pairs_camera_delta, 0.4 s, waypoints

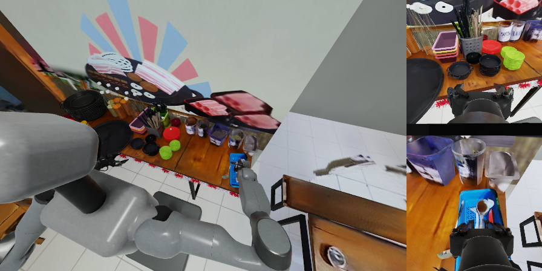R 263 235 1021, 10 5 99, 99 14 -10, 25. L -585 157 1009, 43 -17 89, 85 42 -33, 89. Camera 1018, 0 -62 -79

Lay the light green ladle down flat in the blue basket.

R: position x=-11 y=-26 z=-32 rotation rx=-2.0 ry=+1.6 rz=+2.8 grip=+1
